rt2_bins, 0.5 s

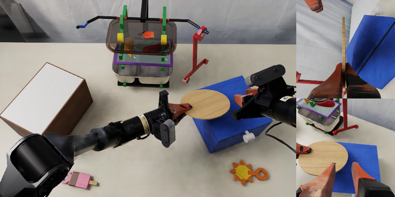R 324 -270 274, 65 29 -70, 42 -91 2, 29. L 338 -136 177, 42 -90 -8, -41 -12 -90, 4. Camera -20 -20 849, 50 0 -86, 1 -100 0

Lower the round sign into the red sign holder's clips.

0 128 128 128 128 129 128 180 123 163 145 111 197 146 255
